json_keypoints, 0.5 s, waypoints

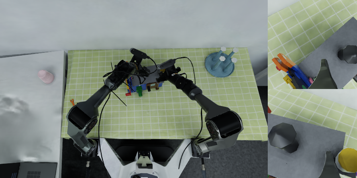R 407 -114 136, 64 34 -69, 47 -88 0, 38. L 393 11 199, 43 -28 -86, -50 -87 3, 47. Camera -4 -1 999, 33 5 -94, 0 -100 -6
{"right": {"points": [330.8, -155.0, 218.6, 393.6, -88.3, 135.7, 420.9, -140.0, 135.4]}, "left": {"points": [340.8, 43.8, 302.0, 375.8, -18.0, 199.8, 409.2, 39.6, 198.1]}}

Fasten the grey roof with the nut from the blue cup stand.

{"right": {"points": [343.0, -177.8, 215.1, 388.4, -98.1, 132.6, 426.9, -141.1, 132.4]}, "left": {"points": [340.8, 43.3, 302.1, 375.8, -18.6, 199.8, 409.4, 39.6, 198.1]}}
